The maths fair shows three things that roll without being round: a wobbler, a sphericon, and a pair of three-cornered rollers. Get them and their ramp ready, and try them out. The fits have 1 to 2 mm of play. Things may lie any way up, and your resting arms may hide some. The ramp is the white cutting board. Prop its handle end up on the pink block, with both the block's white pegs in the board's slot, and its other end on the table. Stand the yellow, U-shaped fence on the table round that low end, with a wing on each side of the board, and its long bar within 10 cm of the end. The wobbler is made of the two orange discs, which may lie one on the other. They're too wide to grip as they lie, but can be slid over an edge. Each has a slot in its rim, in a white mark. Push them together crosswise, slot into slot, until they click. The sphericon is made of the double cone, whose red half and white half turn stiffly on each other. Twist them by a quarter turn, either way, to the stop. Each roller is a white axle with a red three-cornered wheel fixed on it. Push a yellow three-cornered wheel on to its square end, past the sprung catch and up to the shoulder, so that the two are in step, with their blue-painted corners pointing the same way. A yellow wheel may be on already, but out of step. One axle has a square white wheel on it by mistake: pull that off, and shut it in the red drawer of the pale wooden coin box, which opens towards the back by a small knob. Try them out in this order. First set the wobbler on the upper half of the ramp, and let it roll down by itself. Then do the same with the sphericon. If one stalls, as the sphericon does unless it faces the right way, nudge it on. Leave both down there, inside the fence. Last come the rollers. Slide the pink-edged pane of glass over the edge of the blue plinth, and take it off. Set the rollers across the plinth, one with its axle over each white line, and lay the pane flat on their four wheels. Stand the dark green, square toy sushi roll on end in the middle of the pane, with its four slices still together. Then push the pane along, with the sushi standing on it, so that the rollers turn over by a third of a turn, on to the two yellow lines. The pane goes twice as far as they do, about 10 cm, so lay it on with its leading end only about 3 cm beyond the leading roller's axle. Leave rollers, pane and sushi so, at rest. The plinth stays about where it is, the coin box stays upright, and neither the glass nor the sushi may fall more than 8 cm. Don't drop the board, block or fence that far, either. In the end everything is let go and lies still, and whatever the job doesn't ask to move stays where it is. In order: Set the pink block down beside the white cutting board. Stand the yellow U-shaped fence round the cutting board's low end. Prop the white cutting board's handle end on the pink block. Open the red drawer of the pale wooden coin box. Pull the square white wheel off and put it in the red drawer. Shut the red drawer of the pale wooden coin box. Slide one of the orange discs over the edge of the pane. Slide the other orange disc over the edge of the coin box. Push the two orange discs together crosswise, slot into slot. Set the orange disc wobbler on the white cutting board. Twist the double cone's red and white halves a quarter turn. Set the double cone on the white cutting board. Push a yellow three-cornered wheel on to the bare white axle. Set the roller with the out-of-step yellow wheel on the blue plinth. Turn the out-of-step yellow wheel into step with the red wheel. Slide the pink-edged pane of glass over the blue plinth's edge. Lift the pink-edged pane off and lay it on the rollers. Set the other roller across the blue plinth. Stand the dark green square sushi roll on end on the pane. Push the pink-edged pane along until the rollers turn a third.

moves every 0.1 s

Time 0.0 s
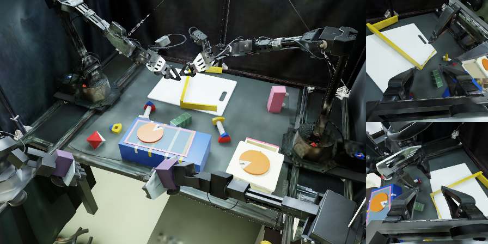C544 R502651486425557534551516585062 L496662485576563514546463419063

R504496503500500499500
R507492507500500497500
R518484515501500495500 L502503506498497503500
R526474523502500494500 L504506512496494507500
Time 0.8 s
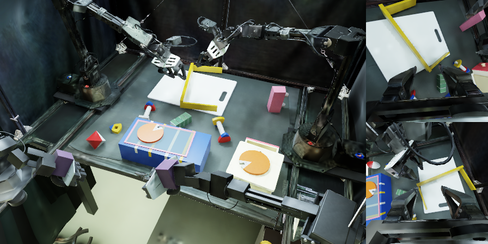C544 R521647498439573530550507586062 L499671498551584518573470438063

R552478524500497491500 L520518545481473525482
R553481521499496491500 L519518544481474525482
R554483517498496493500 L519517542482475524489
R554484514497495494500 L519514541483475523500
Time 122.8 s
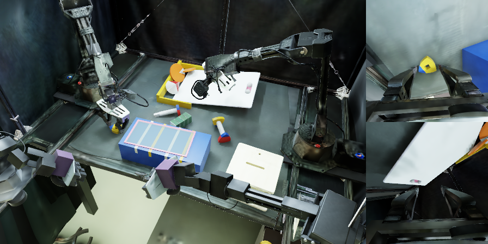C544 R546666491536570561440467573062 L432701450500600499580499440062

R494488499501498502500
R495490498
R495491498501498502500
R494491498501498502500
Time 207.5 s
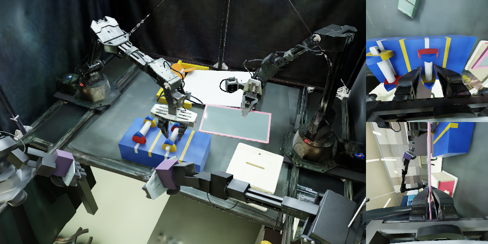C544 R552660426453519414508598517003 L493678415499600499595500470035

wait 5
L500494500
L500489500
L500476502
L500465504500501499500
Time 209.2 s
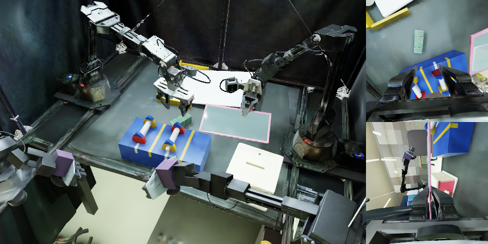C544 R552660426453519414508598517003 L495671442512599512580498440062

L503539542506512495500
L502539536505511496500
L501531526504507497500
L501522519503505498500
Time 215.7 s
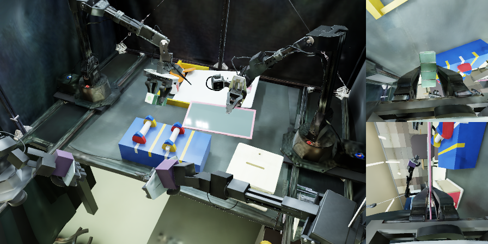C544 R535656426451514414508599512003 L472673462483589458582489444037

R433487501496502503498 L451466502468490521490
R432489501496502503498 L451465502468490521490
R432491501496502503498 L452465502468490521490
R432493501497502504498 L453465503468491521490
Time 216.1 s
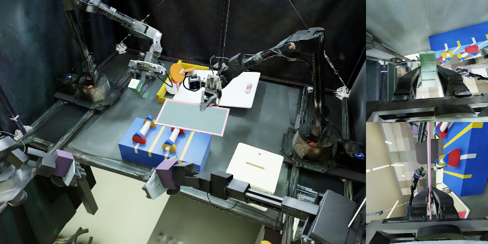C544 R512654427449509414507600506003 L455661464471562427590491456037

R432496501497502504498 L455467503469491521490
R432497500497502504498 L458468503470491520490
R435500500497502504498 L468475502476493516490
R438501500497502504498 L477481501482495512490
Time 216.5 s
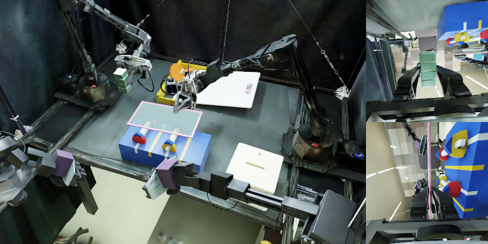C544 R490657427447504415506600501003 L442652466468531410594497466037

R452500499498502504498 L488488499490497507490
R465497500499502504498 L496493498494498504490
R480492500500501504498 L499497498497499502490
R490489500501501503498 L500498498497499502490
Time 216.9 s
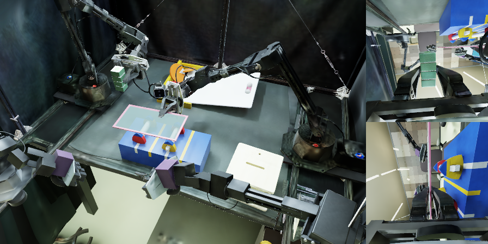C544 R480660427446501416505600498003 L440650466469526409594498467037

R495487500501500503498 L500498499497499502490
R496486499501500503498 L500498499497499503490
R496487499501500503498
R497487499501500503498
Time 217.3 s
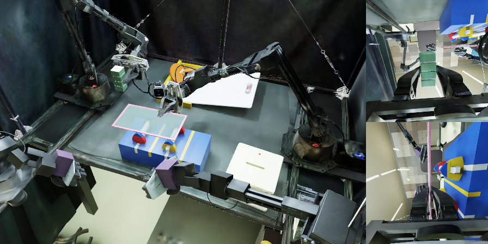C544 R479660427445501416504600498003 L440650466469523408595499468037

R497488498501500503498
R498491499
R499492499
R500493499
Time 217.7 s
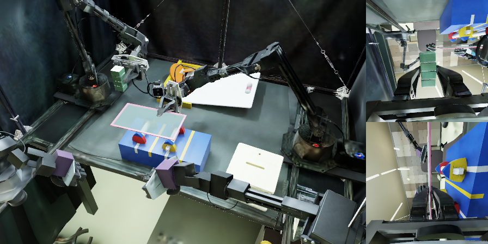C544 R479659427445500416503600498003 L440650466469523408595499468037

R500494500
R500495500
R500497500
hold
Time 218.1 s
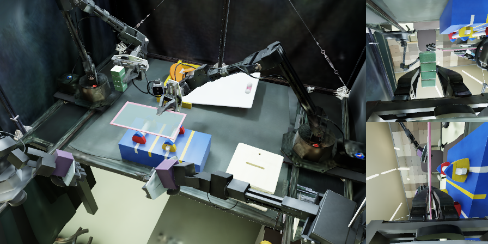C544 R479658427445500416502600499003 L440650466469523408595499468037

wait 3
R501503500
R501507499
R501512499
R502516498500501499498
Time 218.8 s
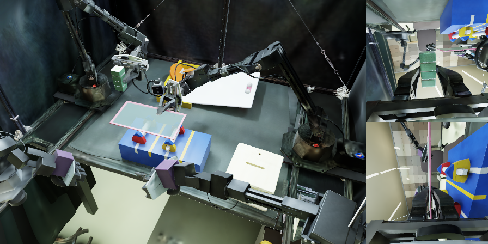C544 R478657427445500416501600500003 L440650466469523408595499468037

R502517498
R502519498
R502519499498500497498
R502519499498500497498
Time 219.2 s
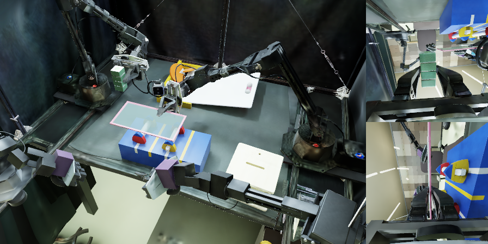C544 R479659427445500417499600501003 L440650466469523408595499468037

R501522499498500497498
R502524499498500497498
R502523499498500497498
R502521498498500496498
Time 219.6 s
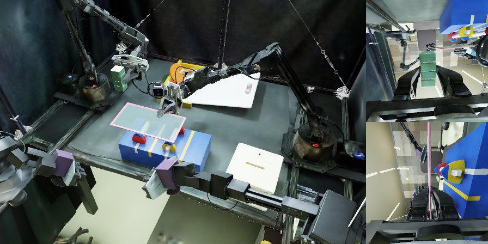C544 R478660427444500417499600501003 L440650466469523408595499468037

R502519498498500496498
R503517498498500496498
R502518499498500496498
R502517499498500497498
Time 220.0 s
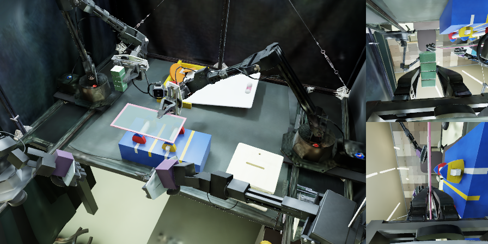C544 R479661426444500417499600500003 L440650466469523408595499468037

R502517499498500497498
R502513499499500497498
R501508500
R501504500
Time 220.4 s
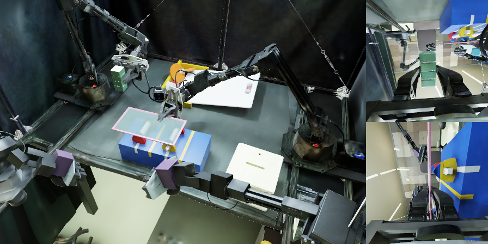C544 R479664426444500417502600499003 L440650466469523408595499468037

R501503500
hold
hold
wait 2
R500500501500500500515
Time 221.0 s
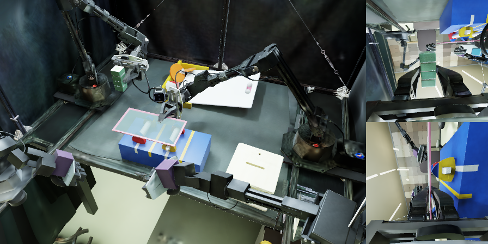C544 R479665426444501417502600499005 L440650466469523408595499468037

R500500501500500500515
R500499500500500500511
hold
hold
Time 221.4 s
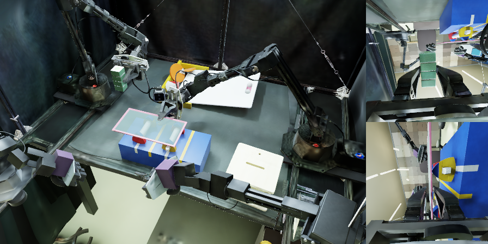C544 R479665426444501417502600499017 L440650466469523408595499468037

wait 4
R501500501
R502500503
R505500507
R507500511
R511500518
R513499521
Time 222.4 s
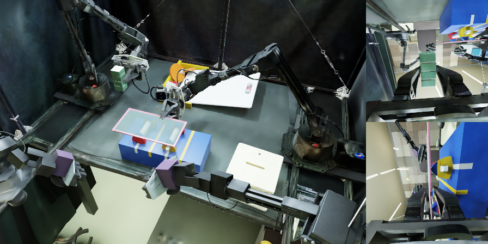C544 R481665429445501417503600499017 L440650466469523408595499468037

R510499516
R509498514
R509498511
R509497511
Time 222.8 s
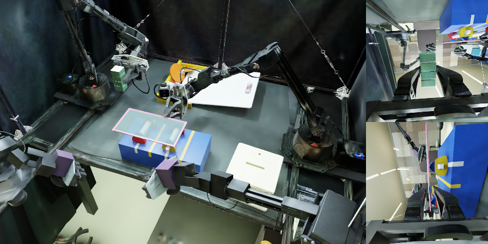C544 R484666433445501417503600499017 L440650466469523408595499468037

R508498511
R507497510
R505497506
R505497506
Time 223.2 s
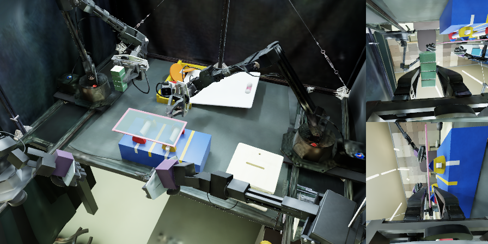C544 R486666436445501417503600499017 L440650466469523408595499468037

R505496507
R506496509
R504497507
R503496504
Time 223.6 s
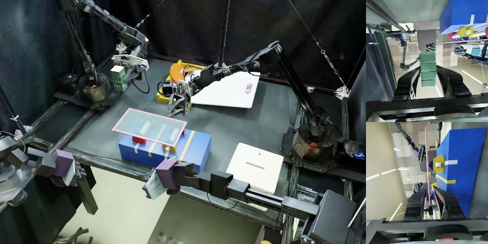C544 R487666438445501417503600499017 L440650466469523408595499468037

R502496502
R502496502
R502496502
R501497502
R501497501
R501497501
R500497501
R500498501
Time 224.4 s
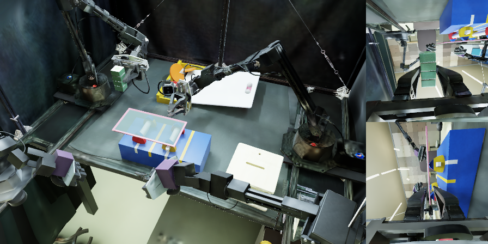C544 R487665438444501417503600499017 L440650466469523408595499468037

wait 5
R507498502 L504496495
R514497504 L507493489
R531494504500501500540 L515487476
R545493503499502500540 L523482465
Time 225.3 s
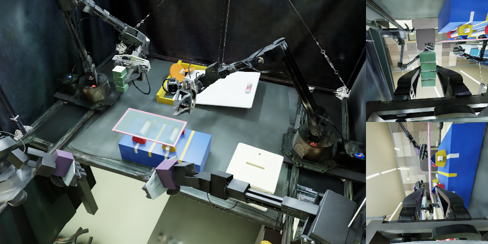C544 R494663439444500417502600499040 L443647461470522407595501469037

R557492497499503500532 L530480455500502497490
R563492491499504499513 L533481450500502497490
R565492485500504499500 L535485447
R567493484499504499500 L536487446
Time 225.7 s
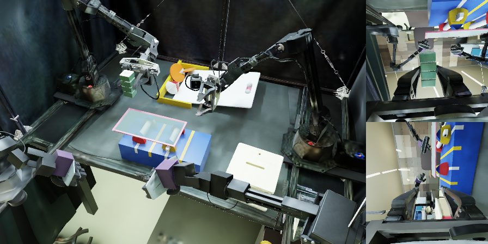C544 R516658437440500420500600500062 L454642445468523408595501467037

R567494484499504498500 L536492446
R567495484498504498500 L536495445
R565495484498504498500 L534500447
R562496484498504498500 L532503450
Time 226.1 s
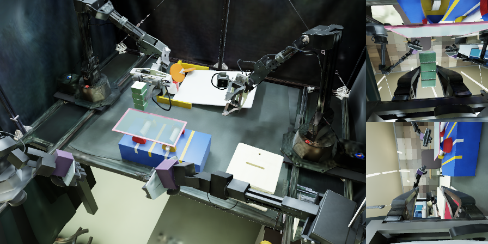C544 R539654433435500424500600501062 L466643428468523408594501467037

R548498487497503498500 L524503462
R535500490497501498500 L517501472
R519503492497500498500 L510497483
R508505495497499498500 L505493490
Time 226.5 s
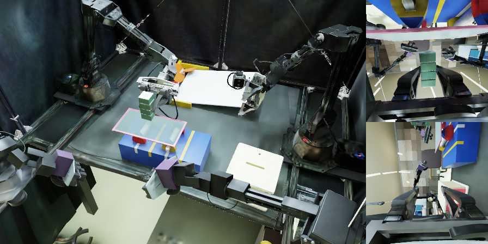C544 R550652430433501426500600501062 L471646420468523408595501467037

R502505498497499498500 L502492494
R501505498497499498500 L502491494
R501505498497499498500 L501492495
R500505499497500498500 L501492495
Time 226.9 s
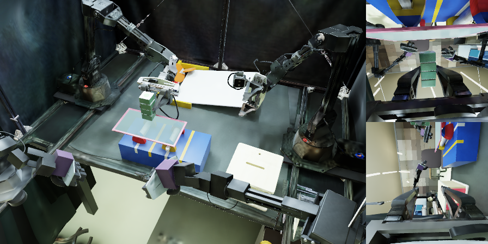C544 R551653430434501425500600501062 L472646420468523408595501468037

R500505499497500498500 L500494496
R500504499 L500495497
R500502499 L500496499
L500497500
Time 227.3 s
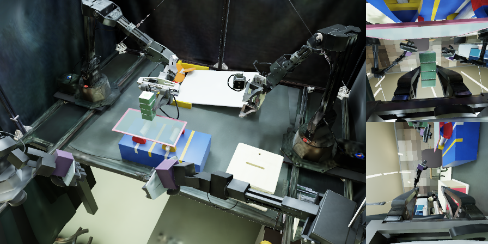C544 R551653430434500425501600499062 L472645419468522408594500467037

L499498500
L499498500
L499498500
hold
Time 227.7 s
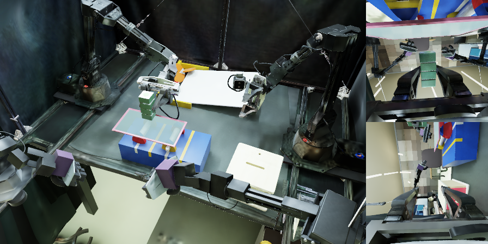C544 R551654430434500425502600499062 L472644419468522408594499467037

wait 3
L501504500502500500490
L501509500504500500490
L501515500505500500490
L501518500504500501490
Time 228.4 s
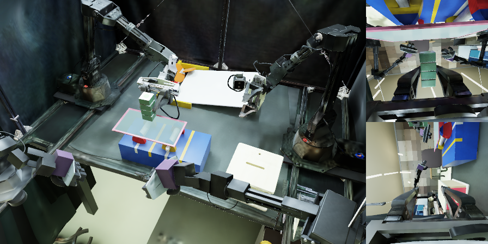C544 R551654430433500425502600498062 L472646419469525408595500468037

L501518500504500501490
L501518500503500501490
L500517500
L499517500
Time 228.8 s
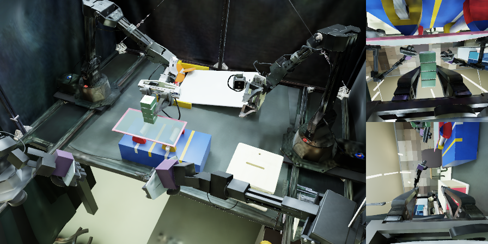C544 R551654430433500425502600498062 L473649419469527409595500468037

L498518500
L498517500
L498515501
L498513501
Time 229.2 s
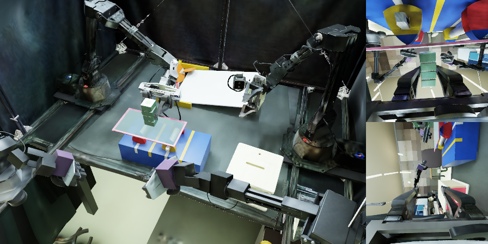C544 R551654430433500425502600498062 L473652419469528409595500468037

L498512501
L498511501
L497510500
L498509500
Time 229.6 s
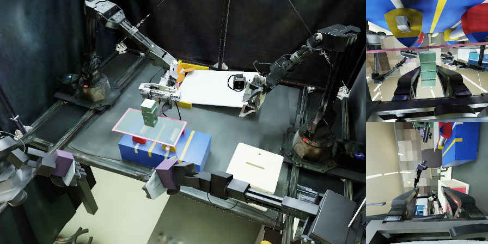C544 R551654430434500425502600498062 L473653419469528409595500468037

L498508500
L498509501501501503520
L498508500500501502520
L498505501500501502517
L498504501
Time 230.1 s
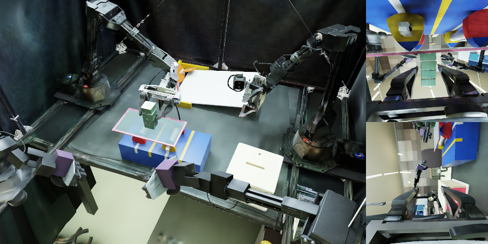C544 R551654430434500425502600498062 L472654419468528409595501467055

L499503500
hold
hold
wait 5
L502498505
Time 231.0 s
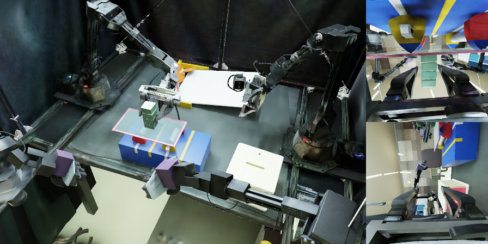C544 R551654430434500425502600498062 L472655419468527409594502467055

L504497510
L508494521
L514490531
L513487539504498497500
